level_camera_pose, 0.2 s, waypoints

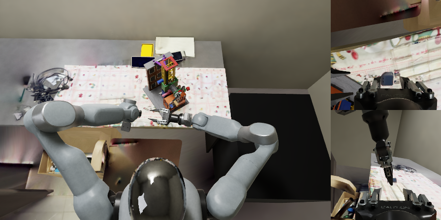R -92 1103 488, -96 14 22, 20 -17 97, 49. L -182 1108 506, -3 91 41, -97 -12 19, 41. Camera 1221, 0 90 43, 100 0 0
R477776372404514522520483597049 L455777376497591541403488519041

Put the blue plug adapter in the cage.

R477776372404514522520483597050 L458777375497591541403488519000
